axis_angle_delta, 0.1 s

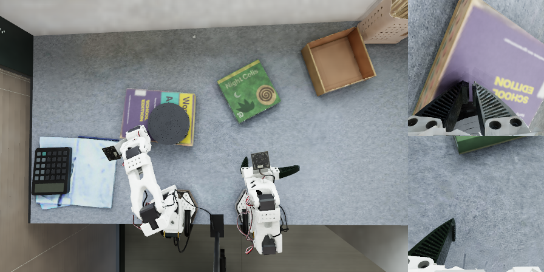R 120 -113 61, 52 4 -85, 12 -99 2, 114. L 216 207 60, 41 17 -90, 84 31 44, 2. Camera 158 -12 725, 4 6 -100, -2 -100 -6

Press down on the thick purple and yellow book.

left position: -0.2 0.1 -0.4; rotation: 0.38 -0.93 0.03 0.3; gripper: 0.2
